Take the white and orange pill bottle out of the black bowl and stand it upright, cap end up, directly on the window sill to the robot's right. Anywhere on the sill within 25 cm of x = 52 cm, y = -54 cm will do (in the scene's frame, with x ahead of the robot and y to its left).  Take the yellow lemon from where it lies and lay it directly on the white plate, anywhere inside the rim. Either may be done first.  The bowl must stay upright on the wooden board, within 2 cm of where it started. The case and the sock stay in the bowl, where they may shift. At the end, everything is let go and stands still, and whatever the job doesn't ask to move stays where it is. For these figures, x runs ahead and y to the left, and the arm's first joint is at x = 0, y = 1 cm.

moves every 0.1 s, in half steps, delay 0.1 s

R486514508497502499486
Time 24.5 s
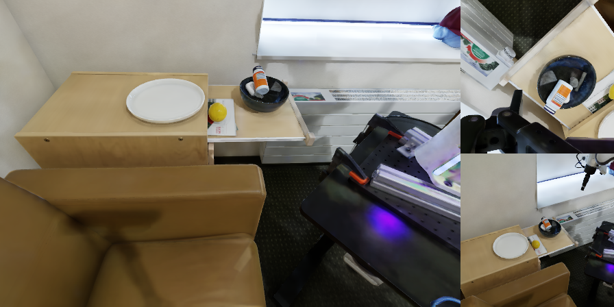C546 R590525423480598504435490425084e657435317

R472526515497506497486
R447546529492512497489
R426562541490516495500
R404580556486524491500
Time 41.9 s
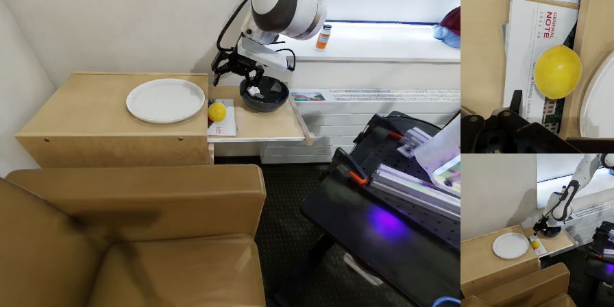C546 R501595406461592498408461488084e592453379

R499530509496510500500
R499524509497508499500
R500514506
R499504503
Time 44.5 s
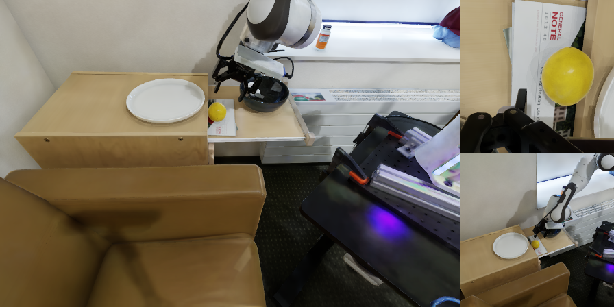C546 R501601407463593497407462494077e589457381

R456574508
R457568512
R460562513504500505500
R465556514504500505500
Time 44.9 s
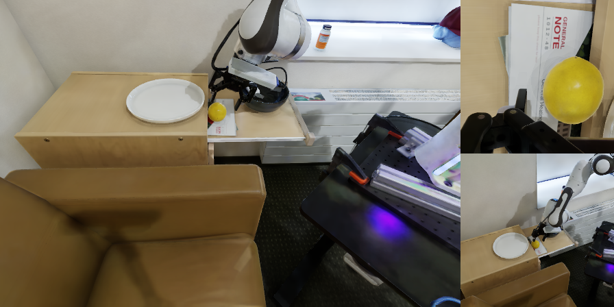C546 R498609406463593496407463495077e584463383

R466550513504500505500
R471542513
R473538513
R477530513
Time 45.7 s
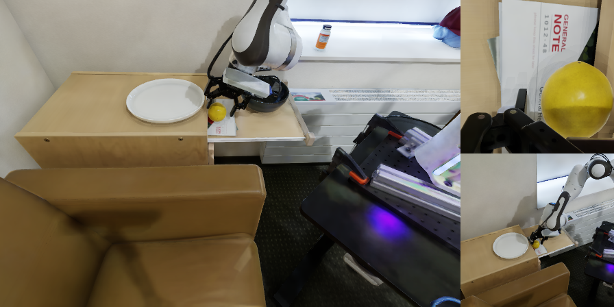C546 R495615406463593496407463495077e581469385

R485518510
R488518509503498503460
R491516505503496501460
R495510504503498501460
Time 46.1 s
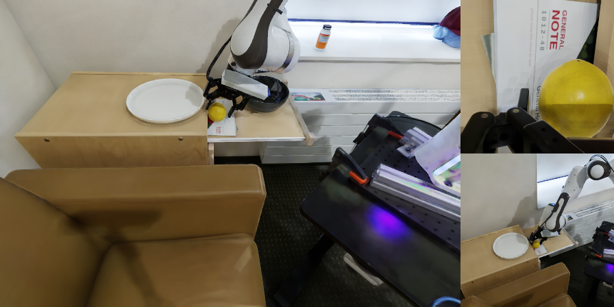C546 R493617407461592498408461495064e580470386

R500508500500498500460
R502508499500498500460
R502508499500498500460
R502508499500500500460
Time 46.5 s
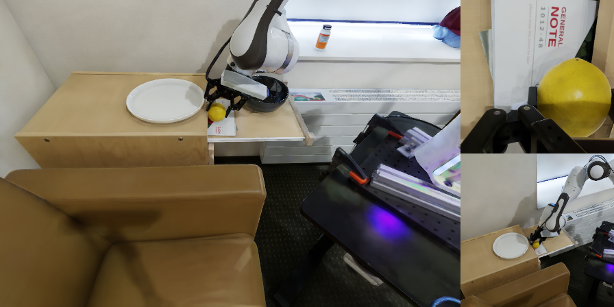C546 R493616407461592498408461494060e580470386

R502508499
R502508499
R502508499
R502508499
R502508499
R502508499
R502508499
R502508499
R504492499
R506476500
R511446500
R515416501
R498384505498500494490
R477360507498500490490
R442376510497500486490
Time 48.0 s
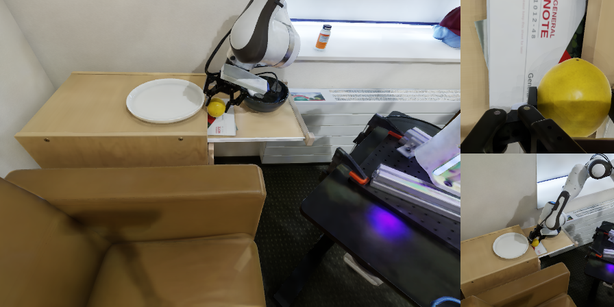C546 R491609410462592498408462492060e580466382

R410404511499502485490
R395440510499504485490
R391470516499504485490
R396492521497504486490
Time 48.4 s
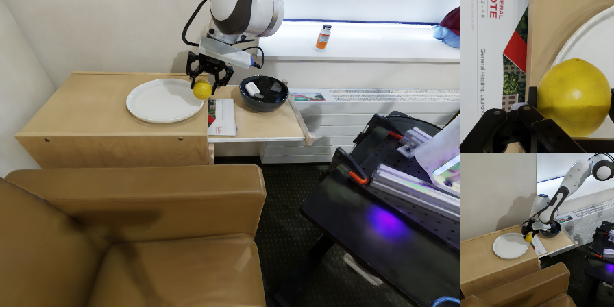C546 R479597411467594499406467491060e576462373

R399504528498504488490
R410516528496506491490
R416522526497506493490
R431528520496506495490
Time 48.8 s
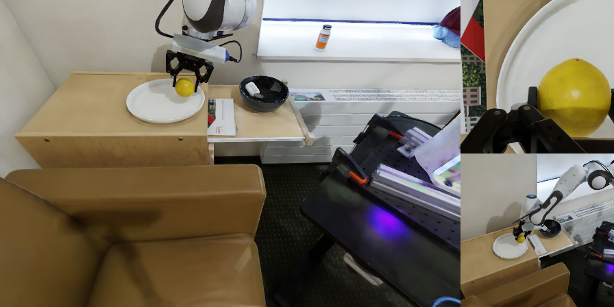C546 R464599414473596499404473491060e568472370

R444532515496506495490
R461530511497504497490
R473526508497504497490
R483514506497504497490
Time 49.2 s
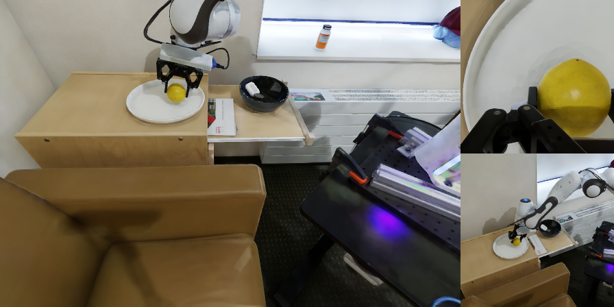C546 R458606416474596499404474491060e563481371

R489506504497506497490
R493502503497506499490
R494502500497506499490
R496502500497506499490
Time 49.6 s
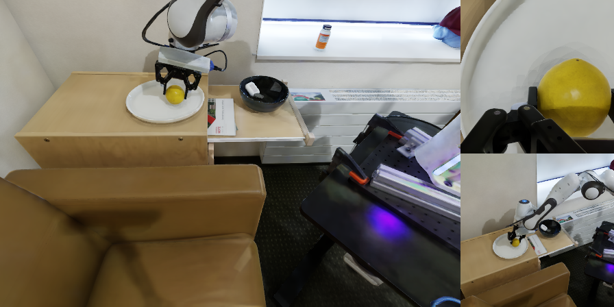C546 R457607416474597499404474491060e563483371

R496502500497506499490
R496502500497506499490
R496502500497504499490
R496502500
R496502500
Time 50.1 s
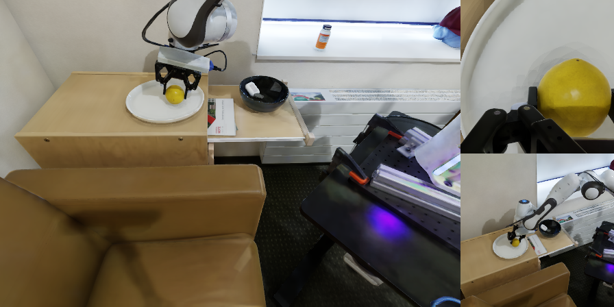C546 R457607417474597499404474492060e562484371

hold
hold
hold
hold
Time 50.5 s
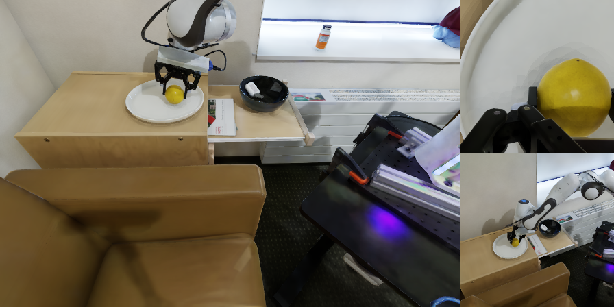C546 R457607417474597499404474492060e562484371

hold
hold
hold
R499500498497502499524
R501500497497502499524
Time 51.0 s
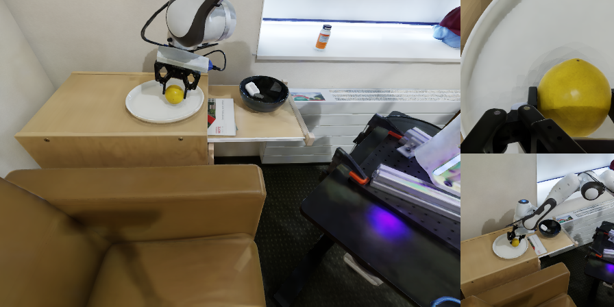C546 R457607417474597499404474492060e562485371

R501498497497502499524
R501496497497502499517
R506472498498500501507
R510450498
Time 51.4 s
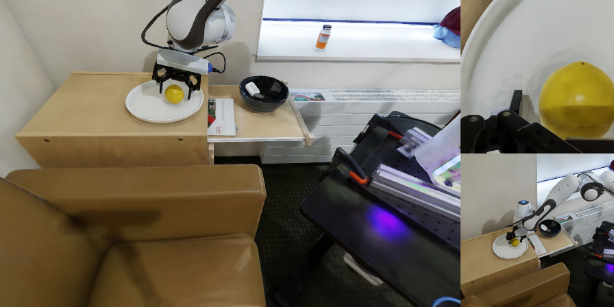C546 R457609417475597499403475493084e562485371

R519420499
R529392497
R541378495
R554374490
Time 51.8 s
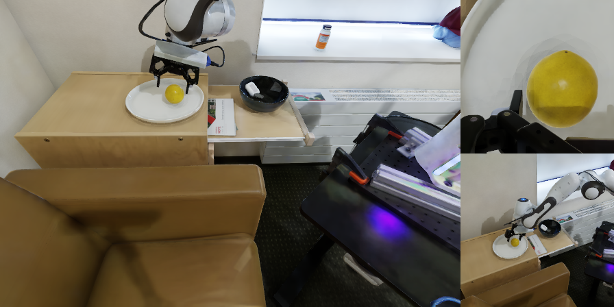C546 R455602418473596500404473493084e563482371

R558386489496500495500
R559402486496500495500
R554432484496500495500
R547456482
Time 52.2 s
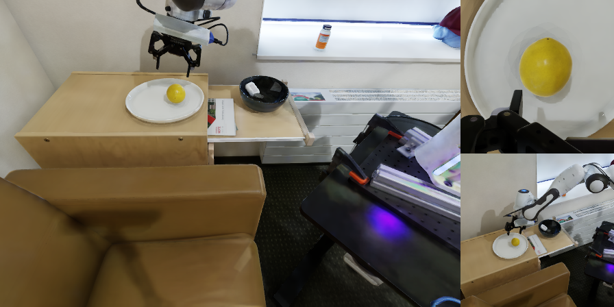C546 R457588419473596500404473493084e567473370

R540474482
R535480484
R531480486
R527478487
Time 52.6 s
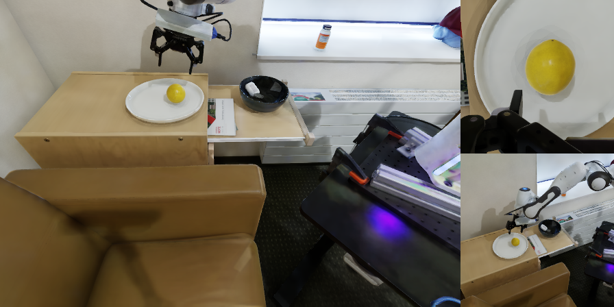C546 R460586419474597500404474493084e569469369

R524482489
R517490489
R510500492
R502506495
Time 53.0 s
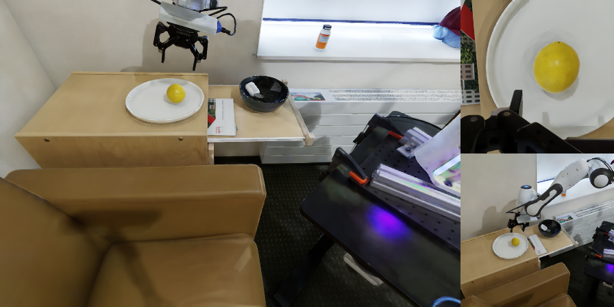C546 R463583418475597499403475493084e571466368

R497508497
R491506499
R490502502
R491502504
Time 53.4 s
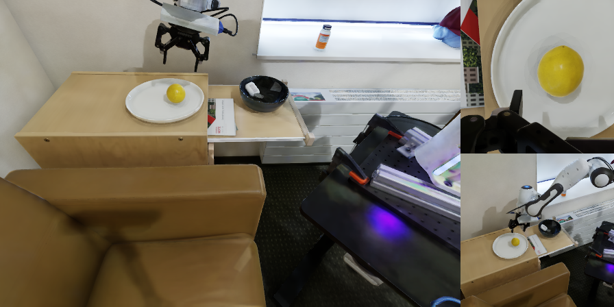C546 R464584417476597498403476494084e571465368

R491502504
R491502504
R491502504
R491502504
R491502504
R493504503
R494504502
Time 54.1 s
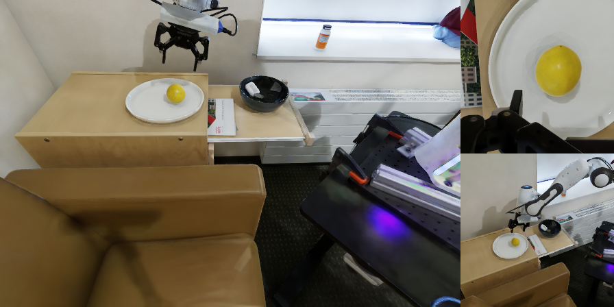C546 R463583417475597498403475493084e571465368

R496504501
hold
hold
hold
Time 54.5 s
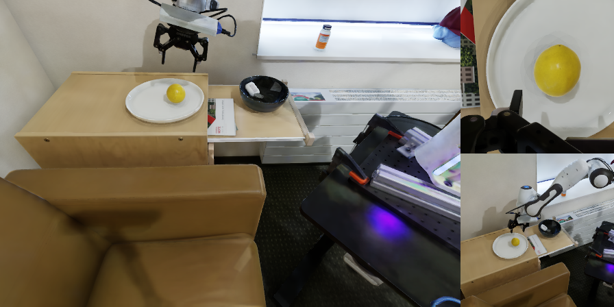C546 R463584417475597498403475493084e570466368

hold
hold
hold
hold
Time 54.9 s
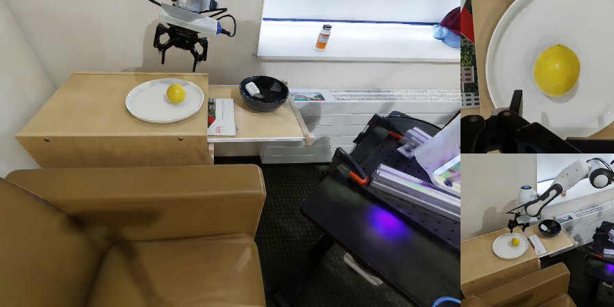C546 R463584417475597498403475493084e570466368

hold
hold
hold
hold
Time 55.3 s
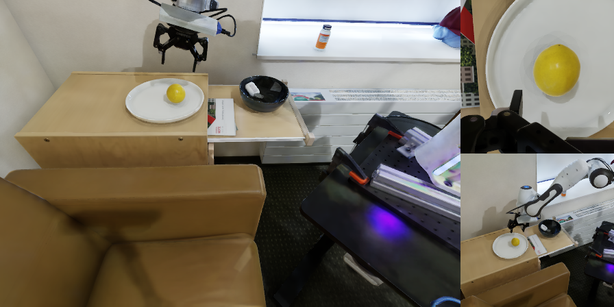C546 R463584417475597498403475493084e570466368

hold
hold
hold
hold
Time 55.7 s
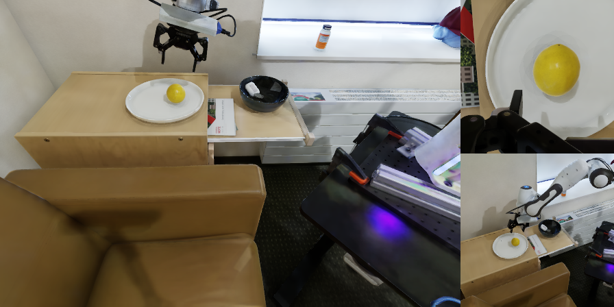C546 R463584417475597498404475493084e570466368

done
